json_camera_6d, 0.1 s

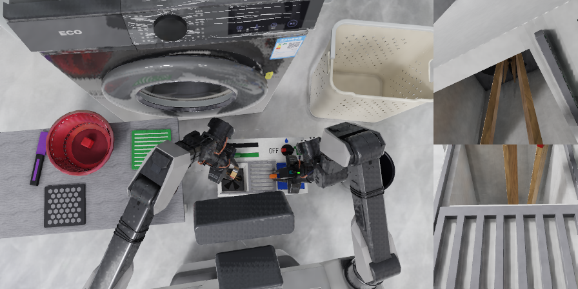R 196 104 1091, -58 15 80, -2 -99 17, 11. L 54 89 1062, 47 39 80, 45 -88 16, 32. Camera 1400, 0 -17 -99
{"right": {"position": [0.196, 0.104, 1.091], "rotation": [-0.817, -0.078, -0.571, -0.025, -0.985, 0.170], "gripper": 0.011}, "left": {"position": [0.054, 0.089, 1.062], "rotation": [-0.758, -0.286, 0.585, 0.453, -0.877, 0.158], "gripper": 0.032}}

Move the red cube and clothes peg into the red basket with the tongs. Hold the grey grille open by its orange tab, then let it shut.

{"right": {"position": [0.196, 0.104, 1.091], "rotation": [-0.816, -0.078, -0.572, -0.025, -0.985, 0.170], "gripper": 0.002}, "left": {"position": [0.056, 0.085, 1.010], "rotation": [-0.756, -0.292, 0.586, 0.457, -0.877, 0.151], "gripper": 0.012}}
